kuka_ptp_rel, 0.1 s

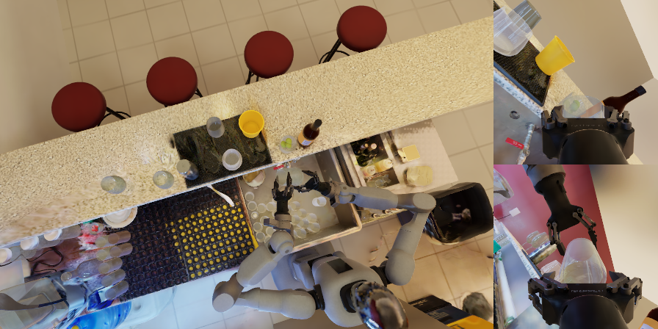R joints 15 45 -69 110 21 14 32, 532 70 700, 49 78 39, 34 -58 73, 101. L joints -20 -18 39 -130 -147 -18 -45, 558 130 744, 93 -34 -15, -8 -58 81, 74. Camera 449 338 1949, 17 -5 -98, -29 -96 0

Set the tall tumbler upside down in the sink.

R: PTP_REL {A1 0.26, A2 0.92, A3 0.27, A4 -0.61, A5 0.47, A6 -0.30, A7 -0.22}
L: GRIP(32.3)
